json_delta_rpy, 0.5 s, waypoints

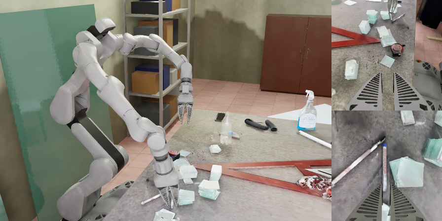R 565 -457 24, 15 16 -98, 94 30 19, 20. L 430 167 149, 16 -58 -80, -97 -26 -1, 30. Camera 970 -1670 916, -32 88 -34, 94 34 0

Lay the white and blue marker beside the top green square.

{"right": {"position": {"x": -2.9, "y": -2.7, "z": -2.7}, "rotation": {"roll": 0.0, "pitch": 0.6, "yaw": -0.2}}, "left": {"position": {"x": 0.1, "y": -0.1, "z": 0.2}}}
